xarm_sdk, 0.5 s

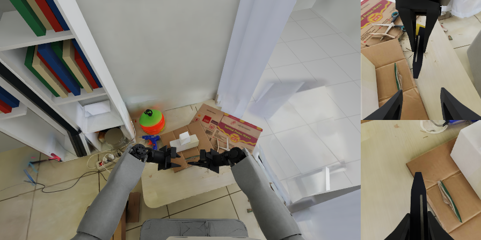R 428 -37 105, 6 71 -70, 99 -10 -1, 20. L 422 74 159, 1 -82 -58, -100 0 -1, 42. Base. Camera 161 60 990, 51 1 -86, 0 -100 0
right.set_servo_cartesian([427.6, -36.8, 104.6, -178.8, -45.4, 83.3])
right.set_gripper_position(185)
left.set_servo_cartesian([421.6, 73.7, 159.4, -178.6, -54.8, -91.2])
left.set_gripper_position(398)
base.move(0.0, 0.0, 0.0)

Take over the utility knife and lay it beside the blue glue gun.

right.set_servo_cartesian([419.1, -16.1, 110.6, -179.4, -45.8, 89.2])
right.set_gripper_position(60)
left.set_servo_cartesian([415.3, 56.9, 145.2, -179.5, -54.1, -91.0])
left.set_gripper_position(401)
base.move(-0.1, 0.0, 0.0)
